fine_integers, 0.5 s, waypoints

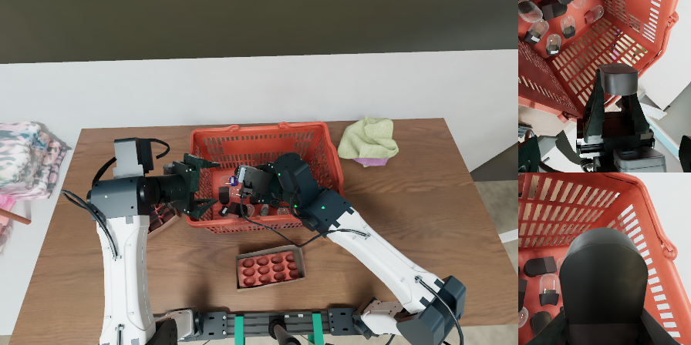R 362 62 294, 60 60 -53, 78 -28 55, 37. L 309 156 363, 38 -70 -60, 75 -14 64, 87. Camera 46 59 916, 46 -2 -89, -3 -100 0
36182,6152,29401,-19861,-18592,-14988,3662,30902,15589,36306,18648,11936,-753,8737

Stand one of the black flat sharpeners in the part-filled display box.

33413,8197,31242,-17840,-20284,-16085,2660,30451,15146,35920,18520,11961,-1194,8778
